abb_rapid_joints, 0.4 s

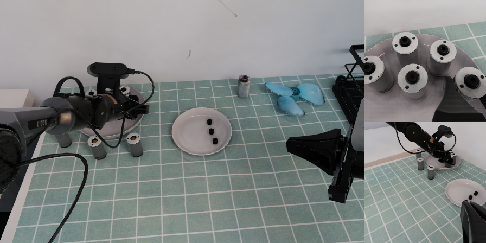R joints 4 82 -31 -78 -54 46, 298 -121 194, 50 81 -32, 85 -53 -1, 0. L joints -10 124 -81 2 0 -3, 556 188 47, 74 -15 -66, -19 -98 0, 30. Camera 18 36 566, 67 3 -74, -1 -100 -5
T_ROB_R: MoveAbsJ [3.9,81.9,-30.7,-78.4,-54.4,45.7], vmax, fine, tool0;
T_ROB_R: g_MoveTo 0.0;
T_ROB_L: MoveAbsJ [-9.6,124.2,-80.8,1.5,0.4,-2.9], vmax, fine, tool0;
T_ROB_L: g_MoveTo 29.8;

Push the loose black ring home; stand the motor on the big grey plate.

T_ROB_R: MoveAbsJ [3.9,81.9,-30.6,-78.5,-54.4,45.7], vmax, fine, tool0;
T_ROB_L: MoveAbsJ [-9.4,125.7,-80.4,1.6,-2.7,-2.9], vmax, fine, tool0;
T_ROB_L: g_MoveTo 14.0;
